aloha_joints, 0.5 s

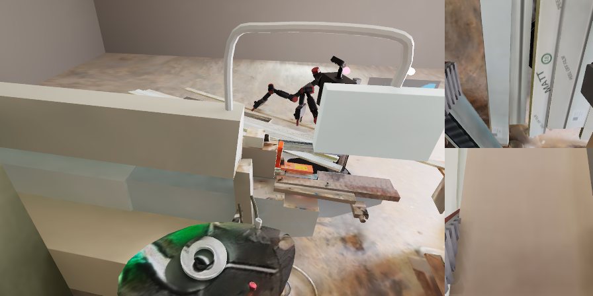R joints 148 -97 -83 -57 -36 87 41, 612 -407 211, 40 -45 -80, -74 -67 1, 58. L joints -141 -102 146 -98 -50 130 -41, 358 128 310, -4 3 -100, -68 -74 1, 70. Camera 1347 2086 1412, -13 -83 -55, -99 16 0
[-2.465, -1.783, 2.554, -1.709, -0.870, 2.273, -0.718, 1.00, 2.577, -1.685, -1.447, -0.996, -0.630, 1.512, 0.707, 0.83]

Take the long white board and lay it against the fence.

[-2.460, -1.820, 2.581, -1.687, -0.866, 2.277, -0.742, 1.00, 2.585, -1.732, -1.462, -1.037, -0.654, 1.576, 0.713, 0.25]
